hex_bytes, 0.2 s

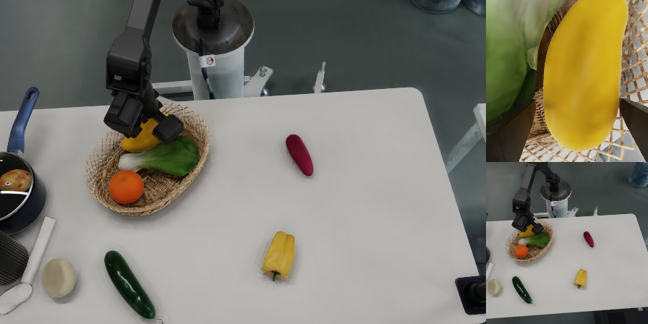R -216 910 569, 1 100 4, -72 -2 69, 73. Camera 964, 0 89 46, 100 0 0

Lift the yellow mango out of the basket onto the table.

80280182D800800800274
